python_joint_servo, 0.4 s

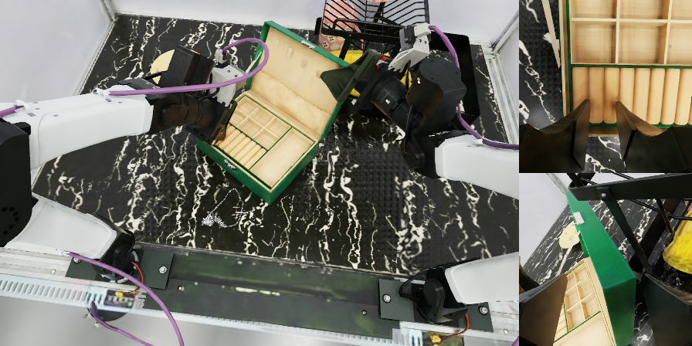R joints 21 83 37 43 -16 30, 379 -92 190, 80 60 -8, 48 -71 -52, 80. L joints -26 81 46 -17 4 6, 301 155 71, 54 -32 -78, -54 -84 -2, 27. Camera -121 8 679, 47 6 -88, 12 -99 0
right.servo_j([0.367, 1.453, 0.638, 0.742, -0.276, 0.527])
right.gripper.move(0.080)
left.servo_j([-0.446, 1.406, 0.802, -0.290, 0.069, 0.112])
left.gripper.move(0.027)

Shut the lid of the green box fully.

right.servo_j([0.476, 1.339, 0.613, 0.653, -0.265, 0.200])
left.servo_j([-0.447, 1.405, 0.803, -0.299, 0.093, 0.105])
